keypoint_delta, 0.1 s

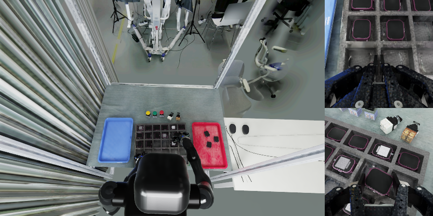R 131 1211 413, -27 77 58, 91 0 42, 53. L -133 1242 271, -1 82 57, 100 0 2, 8. Camera 1283, 1 88 48, 100 -1 0

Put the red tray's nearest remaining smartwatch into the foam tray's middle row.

R483508513524501508448501479 L500500500493500500508500500
